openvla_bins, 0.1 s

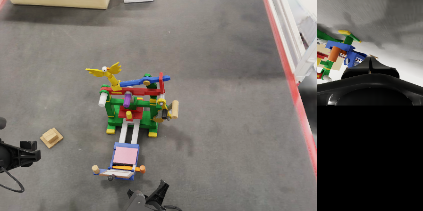R -71 246 718, -56 -22 80, -53 84 -14, 0. L -332 96 609, -2 -14 99, -100 2 -2, 70. Camera 795, 0 -56 -83

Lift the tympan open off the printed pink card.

125 128 131 130 129 127 0 128 128 128 128 128 128 208
